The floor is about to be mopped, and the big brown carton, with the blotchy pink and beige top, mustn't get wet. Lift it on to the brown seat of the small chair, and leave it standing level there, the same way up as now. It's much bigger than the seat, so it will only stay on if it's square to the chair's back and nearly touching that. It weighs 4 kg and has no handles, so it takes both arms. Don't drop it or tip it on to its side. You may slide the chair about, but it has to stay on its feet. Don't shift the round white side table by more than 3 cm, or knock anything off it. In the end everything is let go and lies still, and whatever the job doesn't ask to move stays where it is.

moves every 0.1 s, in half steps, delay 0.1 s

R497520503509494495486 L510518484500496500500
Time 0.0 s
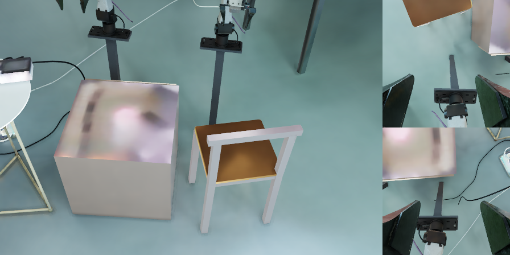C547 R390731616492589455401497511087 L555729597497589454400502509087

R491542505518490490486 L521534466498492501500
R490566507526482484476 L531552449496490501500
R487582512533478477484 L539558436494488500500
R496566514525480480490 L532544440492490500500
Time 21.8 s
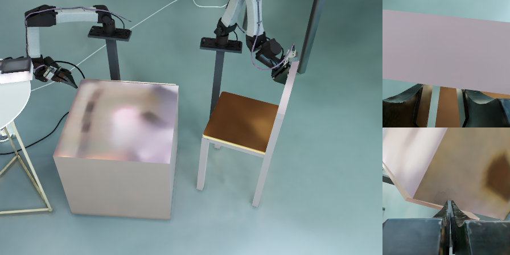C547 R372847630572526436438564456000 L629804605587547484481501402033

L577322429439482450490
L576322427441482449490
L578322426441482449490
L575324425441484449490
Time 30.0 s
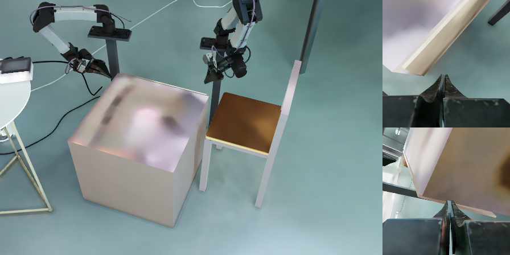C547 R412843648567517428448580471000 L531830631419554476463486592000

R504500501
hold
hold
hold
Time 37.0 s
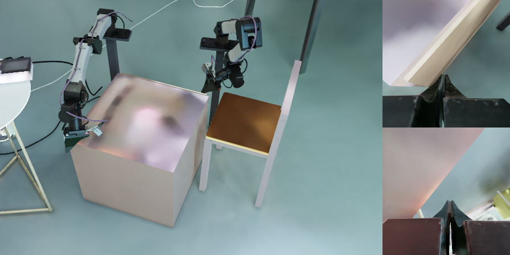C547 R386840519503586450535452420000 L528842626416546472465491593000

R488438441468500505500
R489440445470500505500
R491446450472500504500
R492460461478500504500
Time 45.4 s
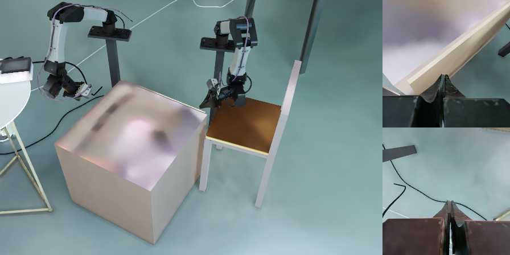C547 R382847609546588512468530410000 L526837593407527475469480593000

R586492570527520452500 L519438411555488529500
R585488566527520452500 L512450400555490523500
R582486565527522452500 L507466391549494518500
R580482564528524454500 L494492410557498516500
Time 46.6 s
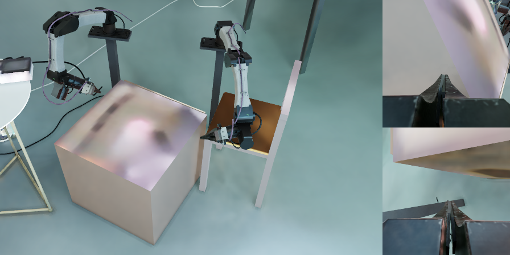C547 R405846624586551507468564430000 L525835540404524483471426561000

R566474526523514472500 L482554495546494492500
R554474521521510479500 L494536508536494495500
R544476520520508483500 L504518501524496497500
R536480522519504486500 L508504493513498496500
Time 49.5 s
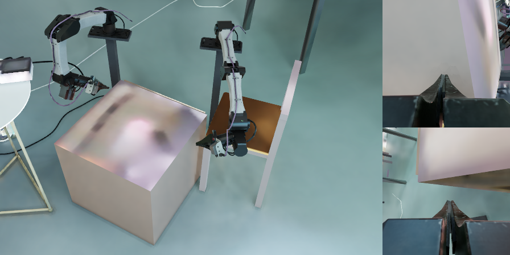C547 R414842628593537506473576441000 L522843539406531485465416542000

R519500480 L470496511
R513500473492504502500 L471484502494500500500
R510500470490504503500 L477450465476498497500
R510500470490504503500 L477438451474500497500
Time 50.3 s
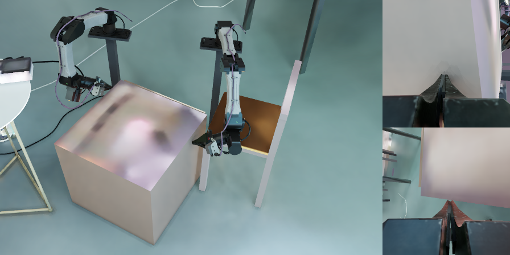C547 R421843628593536508474578443000 L518849545406531486465414538000

R483492480493510496500 L464464513514508512500
R499486477489510493500 L435458534522514516500
R513480473491510490500 L409460557530520522500
R518478478494512487500 L393470587542522527500
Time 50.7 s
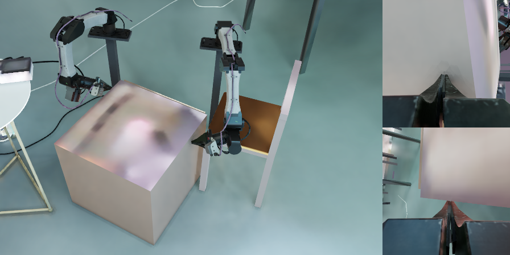C547 R421842627593535506474578444000 L517847544406531486466414538000

R518478482498516486500 L374468609552526532500
R515476495503520482500 L361470626555530536500
R512474505509524481500 L349474642557536537500
R507476515513526479500 L344470648553540536500
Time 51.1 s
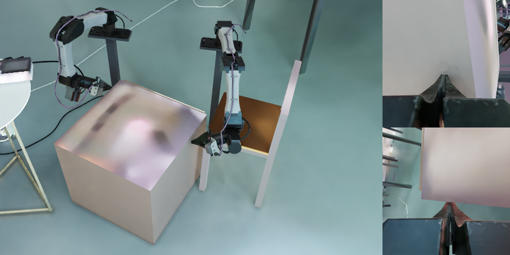C547 R421842627594534504474579445000 L517847545406530486467414538000

R504478526516526478500 L343466650548544534500
R504480534520524475500 L343466658541546533500
R505482544522522475500 L344466662536548531500
R507482550524516476500 L346468668530548529500
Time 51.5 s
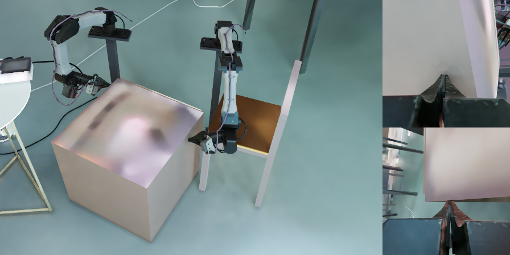C547 R417841631595531498472583452000 L512847548405528490471415543000

R500500500500500500500 L500500500500500500500
R500500500500500500500 L500500500500500500500
R500498494 L500500492507498502500
R502498493 L497500497507500502500
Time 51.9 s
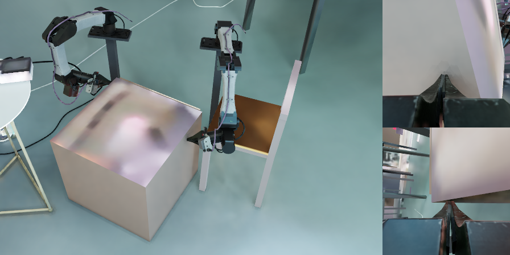C547 R418841635596527497475587457000 L512847549404528492472417548000

R499498490 L498498501509500502500
R499498490 L498498507509500502500
R499498490 L498498509509500502500
R499498490 L498498507507500502500
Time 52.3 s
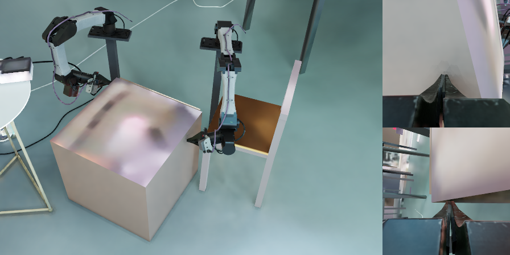C547 R418841635596527497475587457000 L512847548404528492472417547000

R499498490 L497498505
R500498492 L497498505
R500498492
R500498494
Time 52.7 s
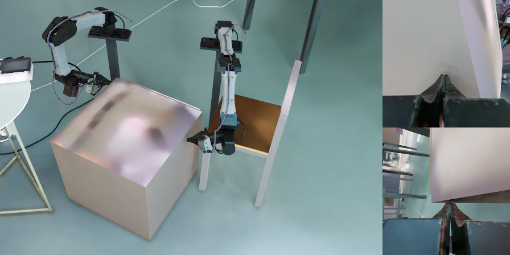C547 R418841635596527497475587457000 L512847548404528492472416546000

R487494500501504502500 L510494499
R476490503506504505500 L524492495
R468486504511506509540 L528486496500500500540
R464482505517504514540 L528482502498502501540
R464482505522502518540 L528478508497504497540
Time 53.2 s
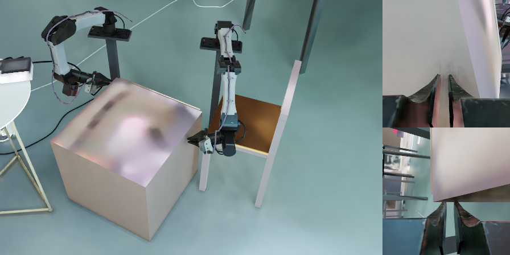C547 R417839635596527495473588460025 L513846548404528493472415545025

R466488506526500523540 L522474504491508492540
R473492506529498527540 L512474511489516485540
R474496504531498528527 L507480517487522477525
R479498500531498528508 L503488524487524472507
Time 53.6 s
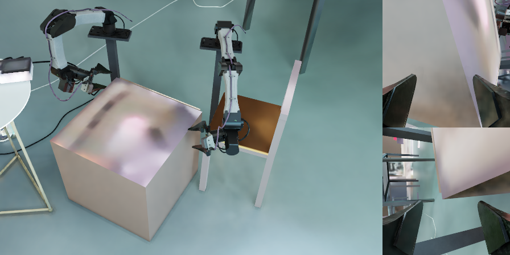C547 R415835634594533494466590472082 L515841546405530495472419551082

R483502499534498529500 L500494529491526469500
R489504497534498529500 L491500532491528469500
R493506496532498530500 L485500527489528470500
R492508494532500530500 L485496519487526471500
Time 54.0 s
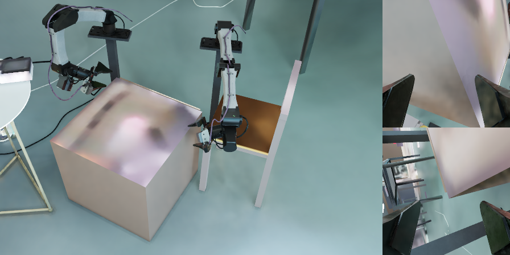C547 R415832632591542498458590487086 L514839549408540502469425558086

R492508494533502532500 L488488508486522473500
R493510492531502532500 L489480497483520478500
R493512492530502531500 L488472489482516481500
R493516490528502529500 L486466481483512484500
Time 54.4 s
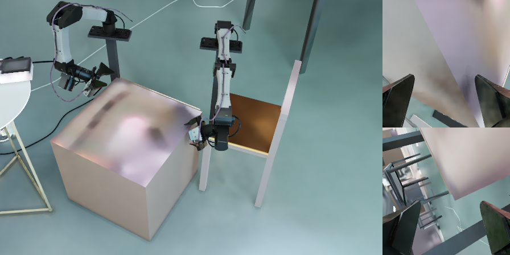C547 R417831631587549503450587501086 L511842553413549511468429563086

R493518492525502528500 L485462477483510486500
R487516491516500526500 L491460476484508490500
R484516490511498524500 L492460473485504492500
R484516490509498522500 L491460469485502492500
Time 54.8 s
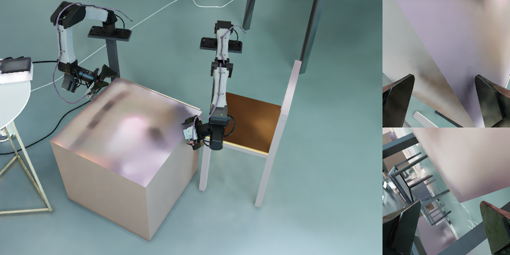C547 R419832630584554509445583513086 L508843555415551514468431565086

R484516490506498521500 L493458469485502492500
R488516487501496518500 L489460470485502492500
R490514486497496518500 L486460475486502494500
R487514485496496516500 L489462476486500494500
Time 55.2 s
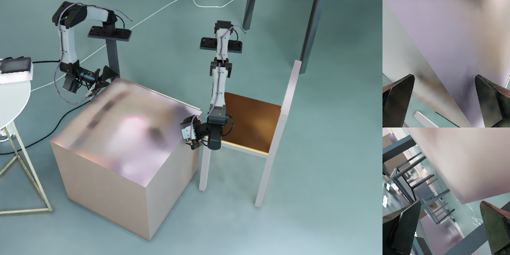C547 R421832630582556511443580518086 L506842554416552514469432566086

R486512488494496516500 L494468479488500493500
R483512491496496514500 L499486496498500492500
R481512491496496514500 L505508517510500493500
R481512493496496514500 L505514517510500493500
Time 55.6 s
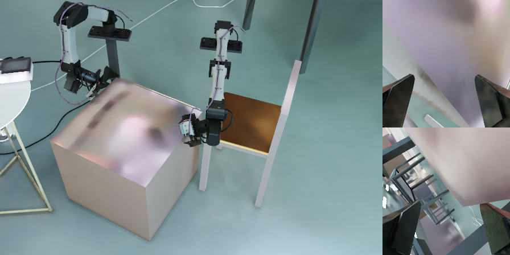C547 R421832629582557511442580518086 L505836549416553509469438572086

R481512493495496512500 L504514513508500493500
R483510493495496512500 L503514511506500494500
R486508494497496509500 L503514511506500494500
R491506497497498505500 L503512510505500494500
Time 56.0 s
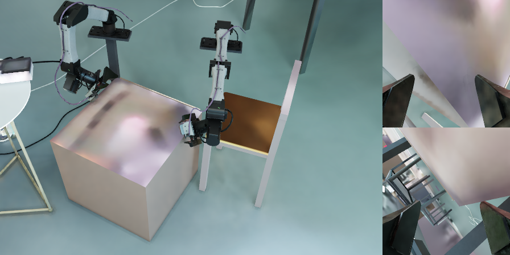C547 R420833628579560511439578516086 L505837550416554510468437571086

R495504497 L501504504
R497502497
L499496498
L499496496
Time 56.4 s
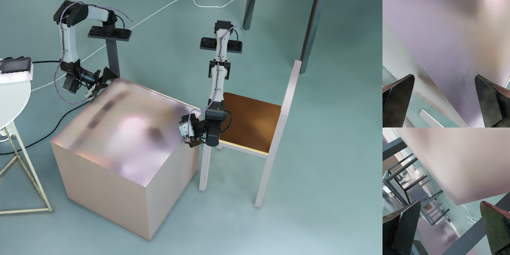C547 R419834628578562512437576515086 L505838552417555512467436569086

L499496496
L499496496
L499496496
L499496496
L499496496
L499496496
L499496496
L499496496
L499496496
L499496496
L501496496
L499496496
L501496496
L501496496
L502496493
L501498489
L502498487496500501500
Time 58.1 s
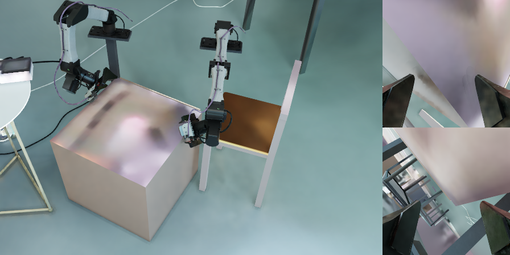C547 R419834628578562511437576514086 L505839552418555512467435569086

L505492482494500500500
L505470469484500501500
L506458465479500500500
L508460472479500500500
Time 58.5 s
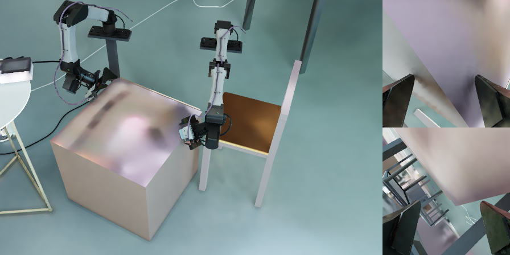C547 R419834628578562511437576514086 L505842554418555514466433566086

L511470488485500500500
L515500521
L515508529
L511508524
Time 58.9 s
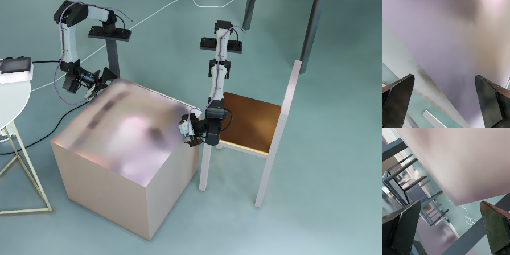C547 R419834628578562511437577514086 L505836551418556511468438571086

L510508518
L508510514
L508510512496498499500
L507508510496496499500
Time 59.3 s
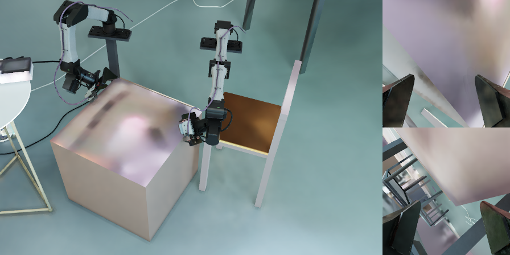C547 R419834628578562511437577514086 L505837552418555513468437571086

L506504506494496500500
L505500503493494498500
L502498501493494498500
L501498502493494498500
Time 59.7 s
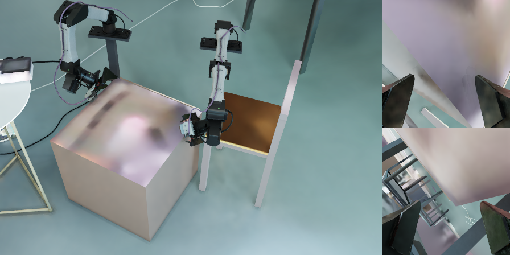C547 R419834628578562511437577514086 L506838553418555513469437571086

L499498502493494498500
L499498502493494498500
L499498502493494498500
L499498502493494498500
L499498502493494498500
L499498502493494498500
L499498502494494500500
L497496503494494500500
L499496502494494500500
L497496503494494500500
L497496503494494500500
L497496503494494500500
L497496503494494500500
L499498502494494500500
L497498503494494500500
L499496502494494500500
L499496502494494500500
L499496502494494500500
L499498498500500500500
L501498496
L502500493
L503500491498498501500
L506494484
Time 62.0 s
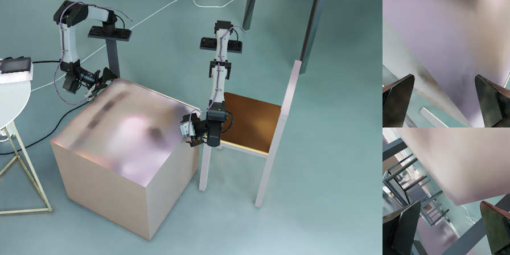C547 R419834628578562511437577514086 L507840554418555514469435570086

L508484477492498502500
L510484478492496502500
L514484485492496502500
L516480491492496502500
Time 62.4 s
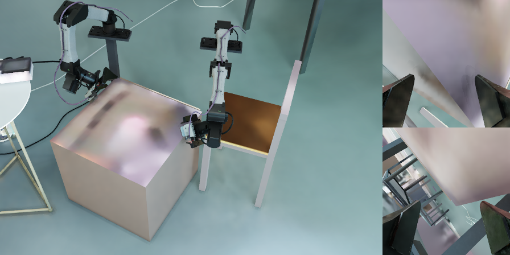C547 R419834628578562511437577514086 L507840553418556513468437570086

L516486506494496502500
L516504533
L515506543501496502500
L515504548499494502500
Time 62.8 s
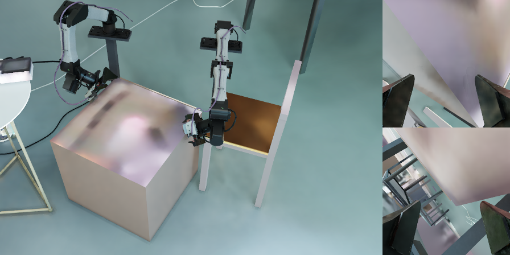C547 R419834628578562511437577514086 L509837552418556512468438571086

L514502554495492504500
L515500562495492504500
L516498568494490502500
L515494571492488502500
